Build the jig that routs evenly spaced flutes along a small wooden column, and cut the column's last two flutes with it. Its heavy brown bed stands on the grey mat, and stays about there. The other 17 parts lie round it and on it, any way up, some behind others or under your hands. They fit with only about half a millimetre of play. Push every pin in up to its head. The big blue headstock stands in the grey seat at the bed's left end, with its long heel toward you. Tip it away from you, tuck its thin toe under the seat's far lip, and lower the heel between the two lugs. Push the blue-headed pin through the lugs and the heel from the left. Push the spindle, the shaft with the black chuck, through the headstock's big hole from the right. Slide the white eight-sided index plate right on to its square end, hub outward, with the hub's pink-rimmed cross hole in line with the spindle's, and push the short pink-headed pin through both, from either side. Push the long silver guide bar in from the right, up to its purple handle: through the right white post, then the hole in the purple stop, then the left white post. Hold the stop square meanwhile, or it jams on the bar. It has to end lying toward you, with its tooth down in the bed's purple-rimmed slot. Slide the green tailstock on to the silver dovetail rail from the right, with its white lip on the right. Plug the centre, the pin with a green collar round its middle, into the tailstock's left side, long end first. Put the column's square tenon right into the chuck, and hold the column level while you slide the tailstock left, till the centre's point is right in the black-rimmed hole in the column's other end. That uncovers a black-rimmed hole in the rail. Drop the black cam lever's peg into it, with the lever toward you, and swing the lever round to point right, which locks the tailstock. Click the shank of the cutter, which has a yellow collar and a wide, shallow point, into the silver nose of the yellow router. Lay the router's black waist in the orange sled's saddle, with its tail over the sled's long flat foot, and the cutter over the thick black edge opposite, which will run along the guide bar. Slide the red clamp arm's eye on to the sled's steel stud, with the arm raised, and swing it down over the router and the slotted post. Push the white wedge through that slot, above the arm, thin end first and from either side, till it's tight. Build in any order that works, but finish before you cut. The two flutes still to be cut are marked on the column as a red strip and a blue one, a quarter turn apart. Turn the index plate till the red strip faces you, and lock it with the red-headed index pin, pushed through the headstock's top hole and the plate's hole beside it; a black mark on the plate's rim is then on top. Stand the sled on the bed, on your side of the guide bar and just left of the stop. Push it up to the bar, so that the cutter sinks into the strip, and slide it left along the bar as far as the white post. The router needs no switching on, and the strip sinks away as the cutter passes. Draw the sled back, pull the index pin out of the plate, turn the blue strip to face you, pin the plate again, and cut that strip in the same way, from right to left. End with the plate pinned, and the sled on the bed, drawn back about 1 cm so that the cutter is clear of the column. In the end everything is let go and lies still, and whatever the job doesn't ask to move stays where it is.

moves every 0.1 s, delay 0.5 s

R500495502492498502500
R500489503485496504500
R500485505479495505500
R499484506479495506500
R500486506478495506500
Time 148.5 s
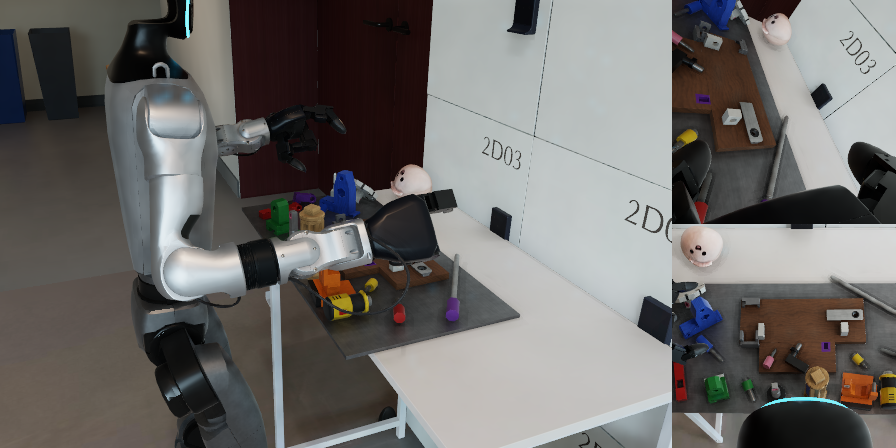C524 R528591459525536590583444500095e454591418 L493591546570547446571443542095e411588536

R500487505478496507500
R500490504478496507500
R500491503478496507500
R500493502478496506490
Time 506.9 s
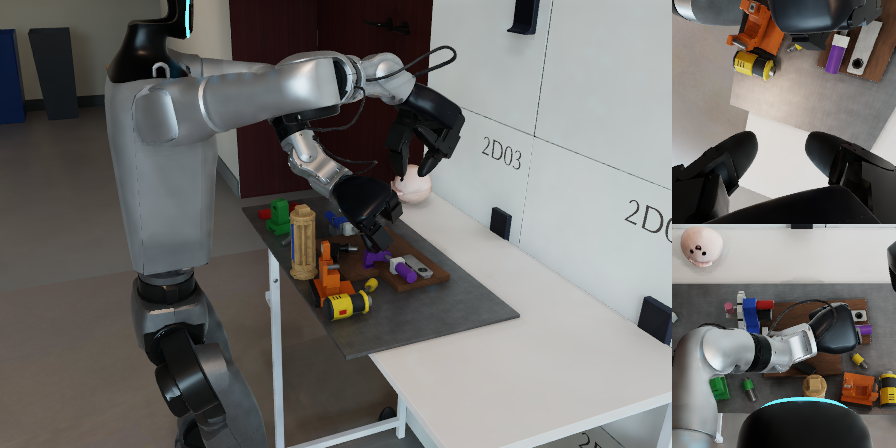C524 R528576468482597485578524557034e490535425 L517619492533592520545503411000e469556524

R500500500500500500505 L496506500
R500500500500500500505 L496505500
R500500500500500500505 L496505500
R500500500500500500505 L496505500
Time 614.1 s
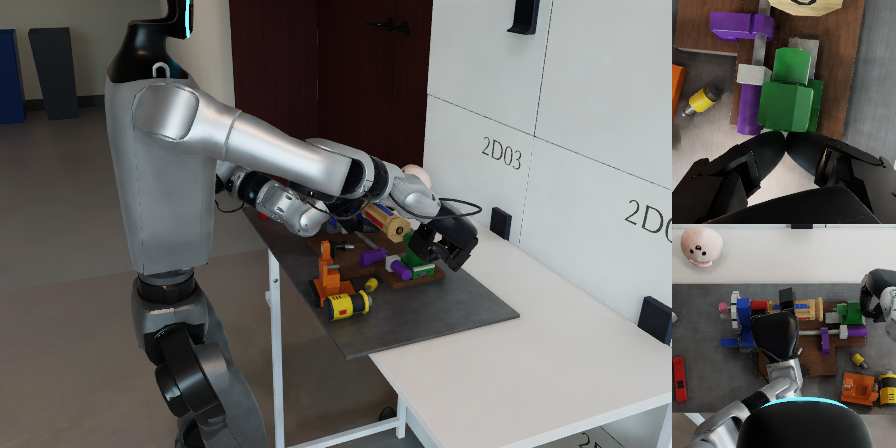C524 R537619481469593519584518551000e494564440 L521614515576564509560425529035e447591517

R497498508
R497498508
R497498508
R497498508
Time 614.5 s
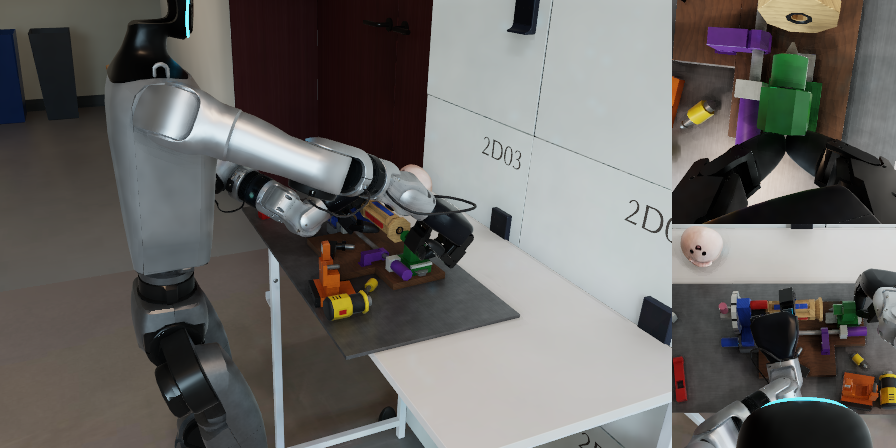C524 R536619484469593519584518551000e494564441 L521614515576564509560425529035e447591517

R497498508501499499500
R498498506
R499498504
R500499502
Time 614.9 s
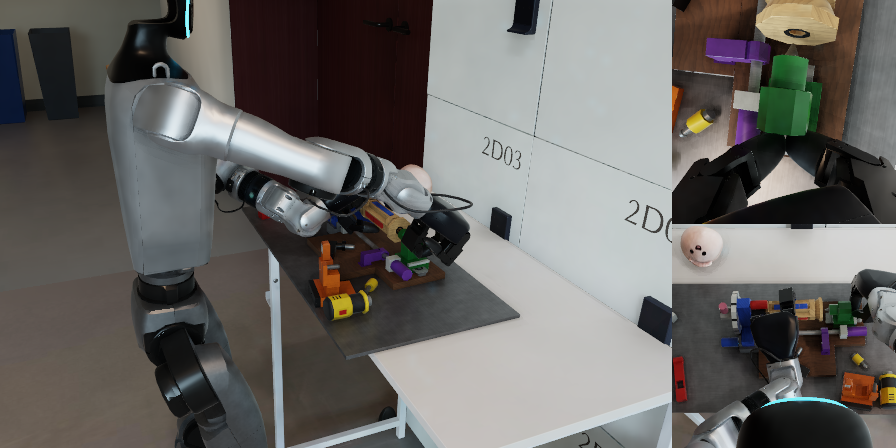C524 R535619486469593519584518551000e494564442 L521614515576564509560425529035e447591517

R500499502
R500499502
hold
hold
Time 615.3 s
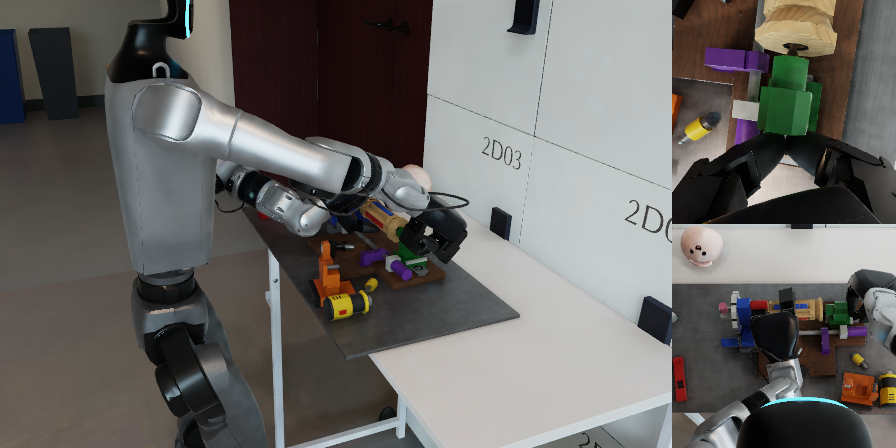C524 R534619487470593519584517551000e494565443 L521614515576564509560425529035e447591517

hold
R499499502
R499499502 L500500501500499500490
R499500502
R499500503 L500500501499499500490
R499500504 L499499500499500500490
R499500503 L499500500500501500490
R498500504
